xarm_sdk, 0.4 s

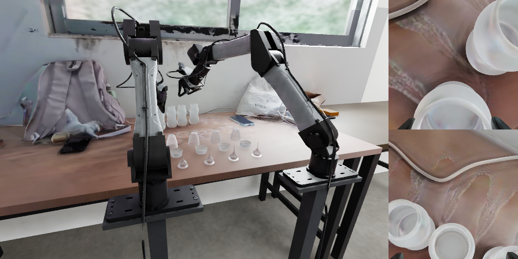R 558 45 169, 59 38 -71, 56 -83 2, 57. L 532 175 98, 44 -23 -87, -47 -88 0, 42. Camera -369 230 324, 91 -23 -34, -24 -97 0
right.set_servo_cartesian([557.8, 45.0, 169.1, 178.7, -44.4, 34.7])
right.set_gripper_position(498)
left.set_servo_cartesian([532.0, 175.2, 98.1, 179.9, -29.9, -27.9])
left.set_gripper_position(362)

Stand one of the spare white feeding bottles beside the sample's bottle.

right.set_servo_cartesian([561.4, 52.6, 110.8, 179.4, -63.6, 34.6])
right.set_gripper_position(491)
left.set_servo_cartesian([495.8, 167.8, 140.2, 180.6, -31.2, -30.1])
left.set_gripper_position(253)
